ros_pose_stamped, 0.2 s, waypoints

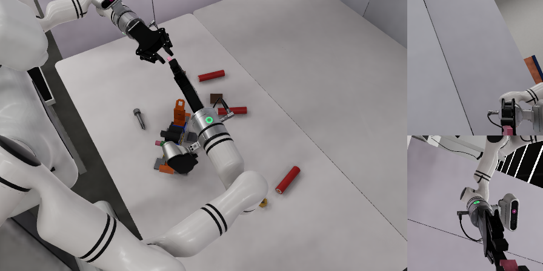R 354 -14 380, 10 99 11, -36 -7 93, 20. L 351 36 377, 9 -99 11, -92 -12 -37, 19. Camera 115 -540 935, 29 50 -82, 86 -51 0
right_pose: {position: {x: 0.3537, y: -0.0138, z: 0.3804}, orientation: {x: -0.087, y: 0.662, z: 0.725, w: 0.168}}
right_gripper: {position: 0.0198}
left_pose: {position: {x: 0.3514, y: 0.0364, z: 0.3772}, orientation: {x: 0.398, y: -0.536, z: 0.635, w: 0.389}}
left_gripper: {position: 0.0192}

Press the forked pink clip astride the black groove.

right_pose: {position: {x: 0.3536, y: -0.0138, z: 0.3804}, orientation: {x: -0.087, y: 0.662, z: 0.725, w: 0.168}}
right_gripper: {position: 0.0064}
left_pose: {position: {x: 0.3512, y: 0.0261, z: 0.3771}, orientation: {x: 0.399, y: -0.537, z: 0.633, w: 0.389}}
left_gripper: {position: 0.0183}
